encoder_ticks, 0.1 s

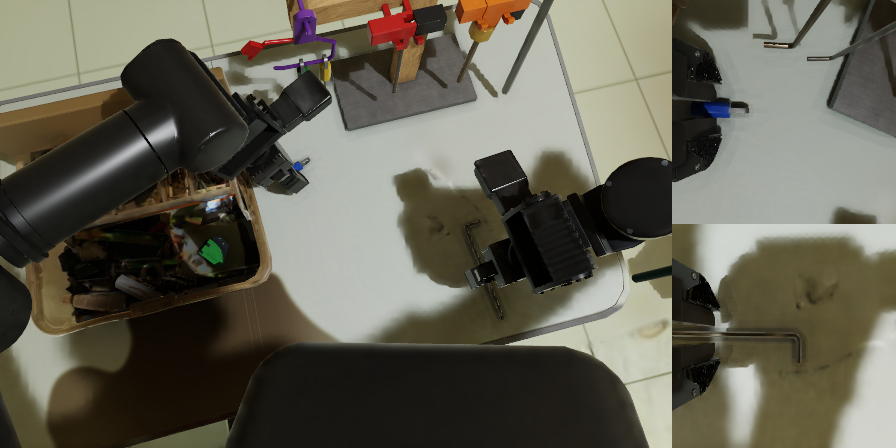R joints -97 -70 135 -135 -135 19 -58, 207 -232 2, -1 0 -100, 12 -99 0, 16. L joints -74 26 -89 -89 67 66 -4, 448 34 -15, 10 -25 -96, -92 -40 0, 15. Camera 156 24 780, 23 -5 -97, -23 -97 0
944,1251,3584,508,508,2270,1385,16,1209,2347,1037,1030,2807,2800,1998,15

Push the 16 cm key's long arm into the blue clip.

955,1258,3587,513,515,2259,1390,14,1209,2347,1037,1030,2807,2800,1998,0
